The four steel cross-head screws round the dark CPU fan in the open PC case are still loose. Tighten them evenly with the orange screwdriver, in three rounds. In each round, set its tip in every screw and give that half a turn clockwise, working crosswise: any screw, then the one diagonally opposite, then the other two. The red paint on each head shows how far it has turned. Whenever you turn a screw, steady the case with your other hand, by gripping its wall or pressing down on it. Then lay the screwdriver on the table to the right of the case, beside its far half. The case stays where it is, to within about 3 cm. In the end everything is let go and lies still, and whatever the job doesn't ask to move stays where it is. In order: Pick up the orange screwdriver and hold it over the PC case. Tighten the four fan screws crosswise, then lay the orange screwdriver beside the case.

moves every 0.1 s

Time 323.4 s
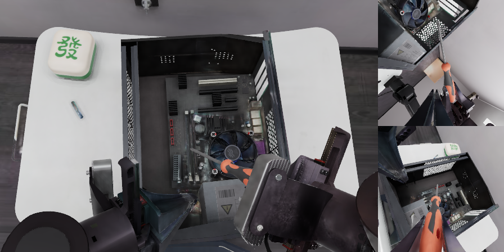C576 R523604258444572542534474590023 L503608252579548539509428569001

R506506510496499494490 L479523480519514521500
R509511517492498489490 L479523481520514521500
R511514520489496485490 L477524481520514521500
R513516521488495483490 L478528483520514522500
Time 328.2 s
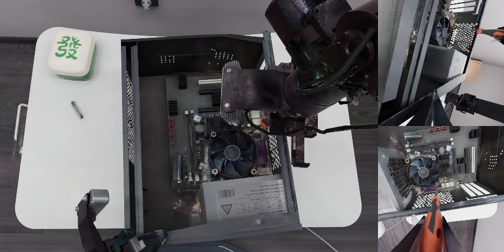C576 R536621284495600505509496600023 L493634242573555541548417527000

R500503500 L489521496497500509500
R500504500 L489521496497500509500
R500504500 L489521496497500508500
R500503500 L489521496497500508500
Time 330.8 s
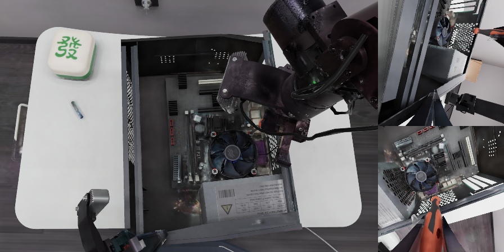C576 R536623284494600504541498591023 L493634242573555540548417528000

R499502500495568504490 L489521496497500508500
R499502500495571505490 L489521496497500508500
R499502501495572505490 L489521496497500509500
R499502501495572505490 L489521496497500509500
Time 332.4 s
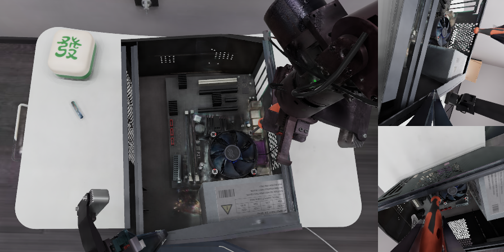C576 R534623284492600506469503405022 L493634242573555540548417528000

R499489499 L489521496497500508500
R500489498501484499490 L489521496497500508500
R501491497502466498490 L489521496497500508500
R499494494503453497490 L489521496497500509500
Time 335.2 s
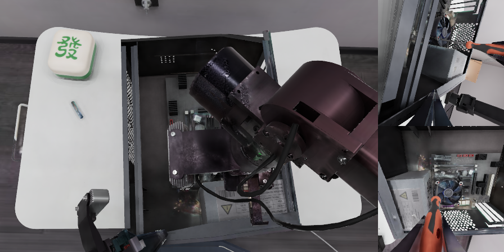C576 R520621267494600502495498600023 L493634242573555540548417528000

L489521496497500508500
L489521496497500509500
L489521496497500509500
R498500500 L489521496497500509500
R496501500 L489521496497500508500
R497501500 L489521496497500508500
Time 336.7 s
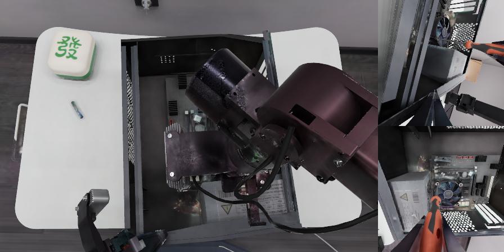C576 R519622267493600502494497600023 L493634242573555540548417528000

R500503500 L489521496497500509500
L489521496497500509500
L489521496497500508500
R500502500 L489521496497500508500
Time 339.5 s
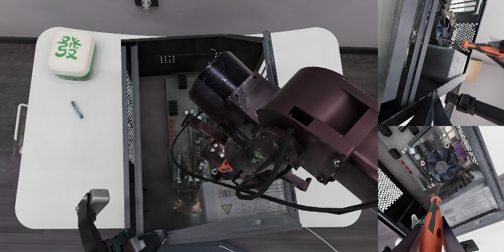C576 R518623265490599502580509440022 L493634242573555540548417528000

R498502500494569502490 L489521496497500508500
R498502500494569503490 L489521496497500508500
R499502500494565503490 L489521496497500508500
R498502500494560502490 L489521496497500509500
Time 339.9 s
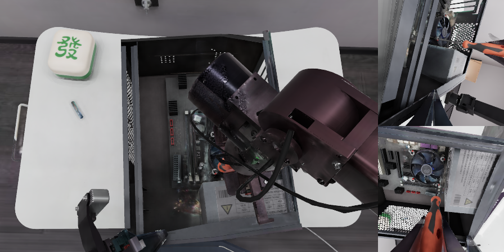C576 R517623265490599504510505401022 L493634242573555540548417528000

R498499500496537501490 L489521496497500509500
R499495499498516501490 L489521496497500509500
R499492499499504500490 L489521496497500508500
R499490498 L489521496497500508500
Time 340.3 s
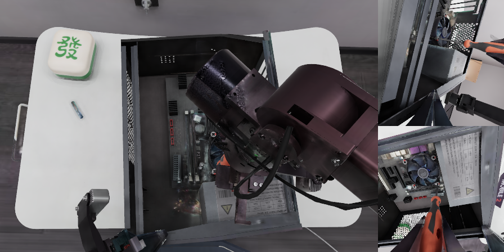C576 R516622266490599504486503401022 L493634242573555540548417528000

R500490498501483499490 L489521496497500508500
R502492497502465498490 L489521496497500508500
R502494499504454498490 L489521496497500509500
R502497501504450498490 L489521496497500509500
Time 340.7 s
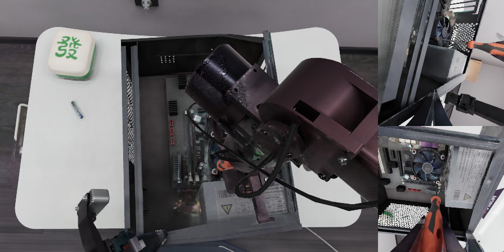C576 R517620266490599503525506403022 L493634242573555540548417528000

R502498506505445498490 L489521496497500509500
R502498510505440497490 L489521496497500508500
R502497514506437497490 L489521496497500508500
R503497516506436497490 L489521496497500508500
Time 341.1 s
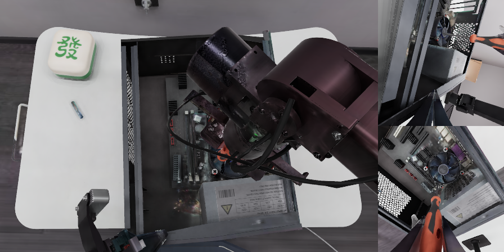C576 R518620270490599502583509445022 L493634242573555540548417528000

R503498517506436497490 L489521496497500509500
R503498518506436497490 L489521496497500509500
R503498518506436497490 L489521496497500509500
R503497518506436497490 L489521496497500508500
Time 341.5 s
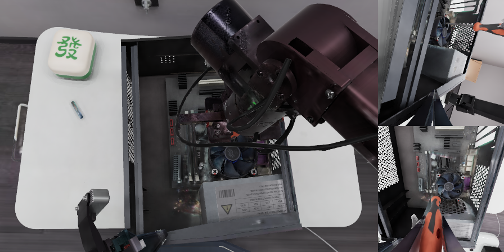C576 R519620278491600502598508519022 L493634242573555540548417528000

R502497515505436496490 L489521496497500508500
R502497513505436496490 L489521496497500508500
R502499509505436497490 L489521496497500509500
R502500507505436497490 L489521496497500509500
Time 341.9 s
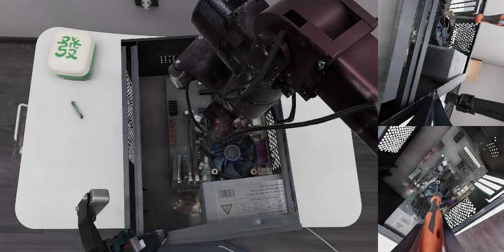C576 R519620283493600502557503582022 L493634242573555540548417528000

R501501504505441497490 L489521496497500509500
R500501502505445498490 L489521496497500508500
R500500501504465499490 L489521496497500508500
R500499500502484500490 L489521496497500508500
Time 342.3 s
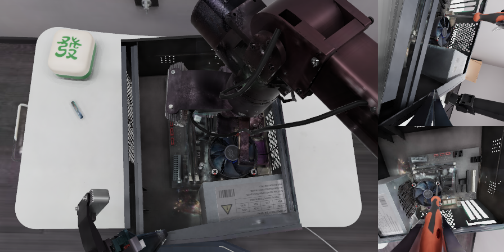C576 R519622284494600502505498600022 L493634242573555540548417528000

R500498500501495500490 L489521496497500508500
R500497500 L489521496497500509500
R500496500 L489521496497500509500
R500496500 L489521496497500509500
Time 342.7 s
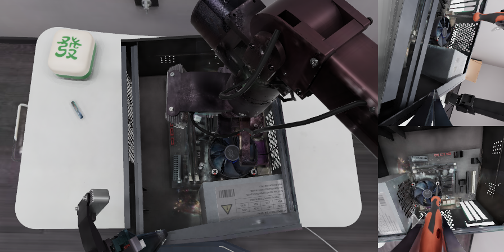C576 R519622284494600502503498600022 L493634242573555540548417528000

R500496499 L489521496497500508500
R501497499 L489521496497500508500
R501498499 L489521496497500508500
R500498499 L489521496497500509500
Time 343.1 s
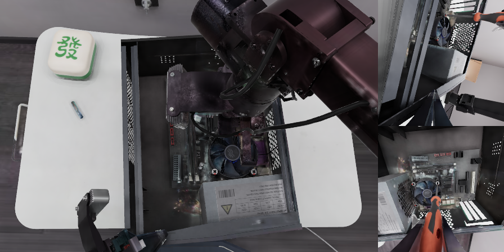C576 R519622284494600503502498600022 L493634242573555540548417528000

L489521496497500509500
L489521496497500509500
L489521496497500508500
L489521496497500508500
R499500500 L489521496497500508500
R497500500 L489521496497500509500
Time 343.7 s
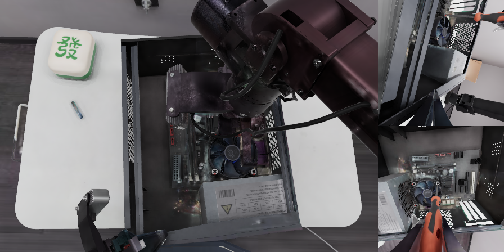C576 R519621284494600503502497600022 L493634242573555540548417528000

R497500500 L489521496497500509500
L489521496497500509500
R500502501 L489521496497500508500
R500503501 L489521496497500508500
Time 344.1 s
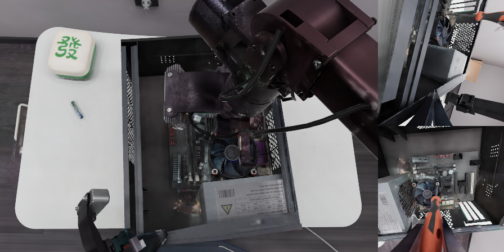C576 R518621284493600503502497600022 L493634242573555540548417528000

R500503501 L489521496497500508500
R500503500 L489521496497500508500
R500503500 L489521496497500509500
R500502500 L489521496497500509500
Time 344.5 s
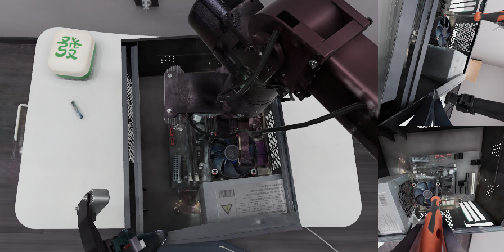C576 R518621284494600503502497600022 L493634242573555540548417528000

L489521496497500509500
R500501501 L489521496497500508500
L489521496497500508500
R500502501 L489521496497500508500
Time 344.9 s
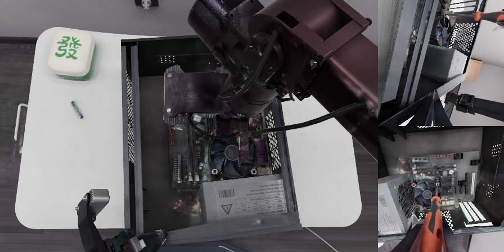C576 R518622284494600503502497600022 L494634242573555540548417528000

R500502500 L489521496497500509500
L489521496497500509500
R500502500 L489521496497500509500
R500503500 L489521496497500508500
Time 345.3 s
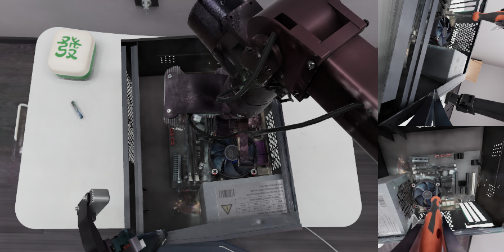C576 R518622284494600503502497600022 L494634242573555540548417528000

R500504501 L489521496497500508500
R500503501 L489521496497500508500
R500502500 L489521496497500508500
L489521496497500509500
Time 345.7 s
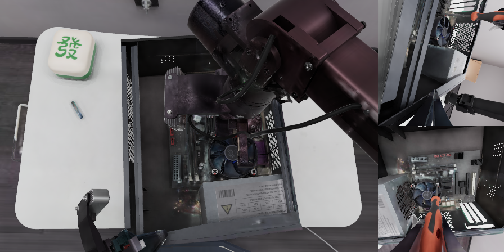C576 R518623284494600503502497600022 L494634242573555540548417528000

L489521496497500509500
L489521496497500509500
L489521496497500508500
L489521496497500508500
L489521496497500508500
L489521496497500509500
R499501500498522501490 L489521496497500509500
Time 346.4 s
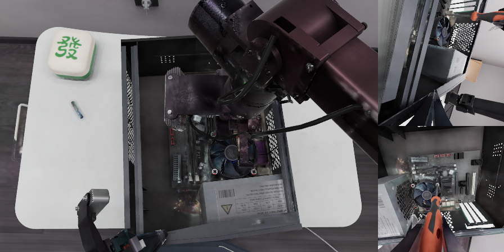C576 R518623284494600503506497600022 L494634242573555540548417528000

R499501500496544502490 L489521496497500509500
R499501499495560503490 L489521496497500508500
R499501499494566503490 L489521496498500508500
R499501500494568503490 L489521496497500508500
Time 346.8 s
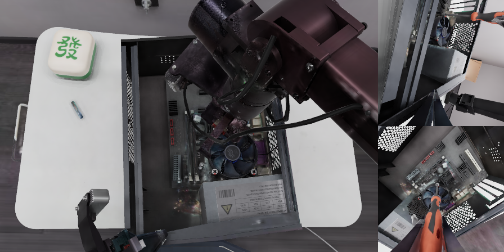C576 R518623284493600502569503573022 L494634242573555540548417528000

R499501499494569503490 L489521496497500509500
R499501499494569503490 L489521496497500509500
R498501499494569503490 L489521496497500509500
R498501500494569503490 L489521496497500509500
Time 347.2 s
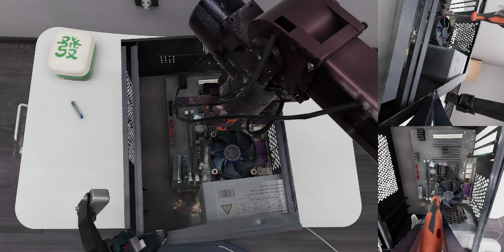C576 R518623283492600503600509496022 L494634242573555540548417528000

R498501499494569503490 L489521496497500509500
R499501499494569503490 L489521496497500508500
R498501500494569503490 L489521496497500508500
R498501500494568504490 L489521496497500508500
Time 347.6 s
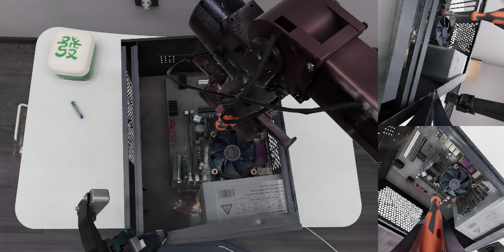C576 R517623283491600504562508422022 L494634242573555540548417528000

R498501499494568504490 L489521496497500509500
R498501500495564503490 L489521496497500508500
R498501500495559503490 L489521496497500508500
R498498499496537502490 L489521496497500508500
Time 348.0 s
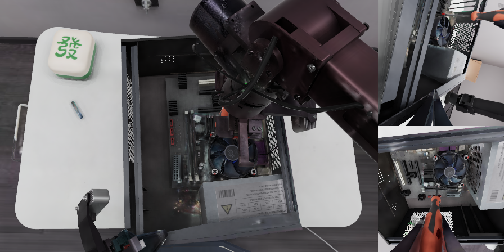C576 R517623283491599505493504400022 L494634242573555540548417528000

R498494499498516501490 L489521496497500509500
R499491499499504500490 L489521496497500509500
R499489498 L489521496497500509500
R500490497501483499490 L489521496497500508500
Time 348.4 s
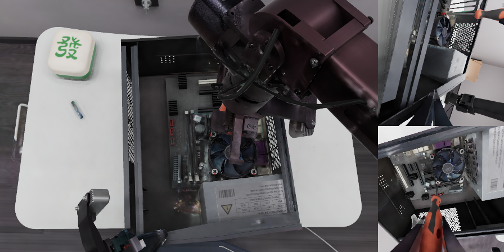C576 R516621284490599505486504401022 L494634242573555540548417528000

R501491497502466498490 L489521496497500508500
R503494495503454497490 L489521496497500508500
R506497493504450497490 L489521496497500509500
R511498489504445497490 L489521496497500509500
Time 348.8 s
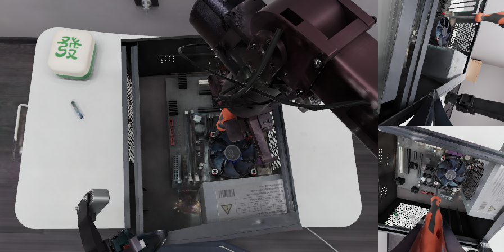C576 R517620282491600503538506408022 L494634242573555540548417528000

R514496487505440498490 L489521496497500509500
R518495484506437498490 L489521496497500508500
R520496482506436499490 L489521496497500508500
R522496482506436499490 L489521496497500508500
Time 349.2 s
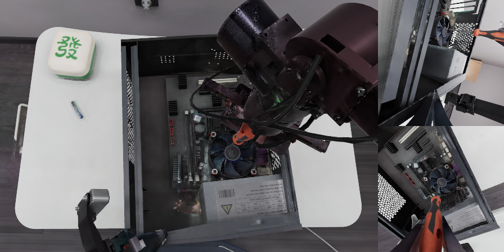C576 R525620275491600501591509460022 L494634242573555540548417528000

R522497482507436499490 L489521496497500509500
R521497482507436499490 L489521496497500509500
R520497483506436499490 L489521496497500509500
R518497485506436499490 L489521496497500508500
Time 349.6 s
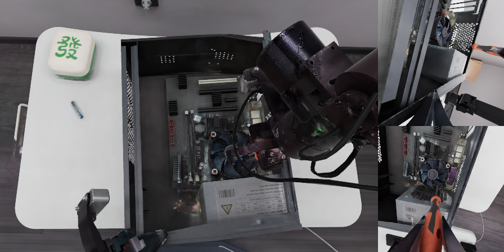C576 R534620269491600501593508536022 L494634242573555540548417528000

R516497487506436499490 L489521496497500508500
R511498491507436499490 L489521496497500508500
R507500494507435499490 L489521496497500509500
R502501498506440499490 L489521496497500509500
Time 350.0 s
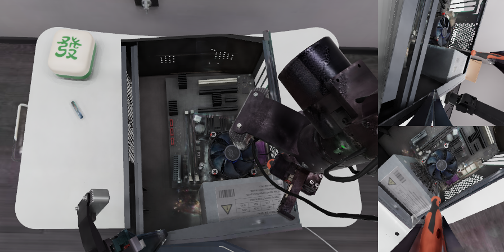C576 R538621266492600501542502591022 L494634242573555540548417528000

R500501500506445499490 L489521496497500509500
R499500500504466500490 L489521496498500508500
R499499499502484500490 L489521496498500508500
R499498499501495500490 L489521496497500509500
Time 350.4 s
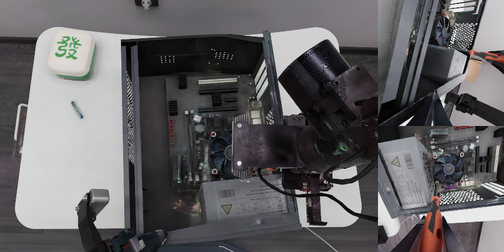C576 R538622267492600502505499600022 L494634242573555540548417528000

R499498499 L489521496497500509500
R500497499 L489521496497500509500
R500497499 L489521496497500508500
R500498499 L489521496497500508500
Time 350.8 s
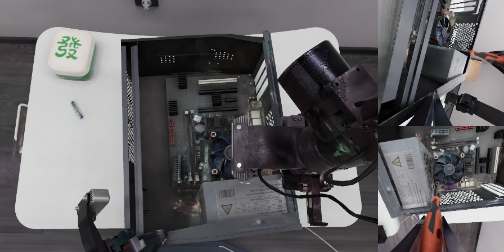C576 R538621267492600502504498600022 L494634242573555540548417528000

L489521496497500509500
L489521496497500509500
L489521496497500509500
L489521496497500508500
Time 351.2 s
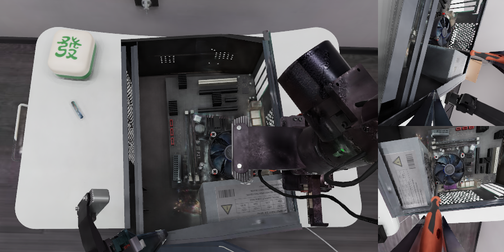C576 R538621266492600502504498600022 L494634242573555540548417528000

L489521496497500508500
L489521496497500508500
R499500500 L489521496497500509500
R497501499 L489521496497500509500
R498501500 L489521496497500509500
R499502500 L489521496497500508500
R499502501 L489521496497500508500
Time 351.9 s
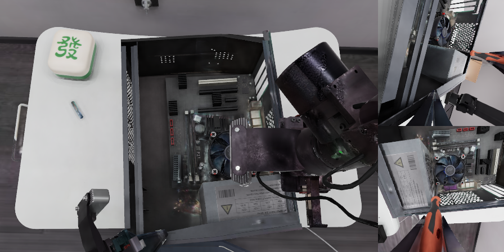C576 R538621266492600502503498600022 L494634242573555540548417528000

R499502501 L489521496497500508500
R500503501 L489521496497500508500
R500503500 L489521496497500508500
R500503500 L489521496497500509500
L489521496497500509500
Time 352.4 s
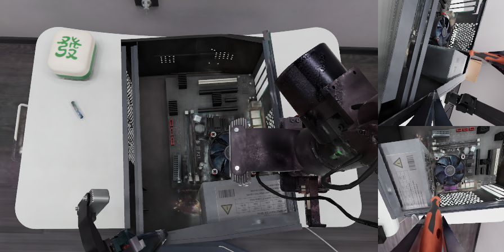C576 R537622266492600502503498600022 L494634242573555540548417528000

L489521496497500509500
R500502500 L489521496497500508500
R500502500 L489521496497500508500
L489521496497500509500
R500502500 L489521496497500509500
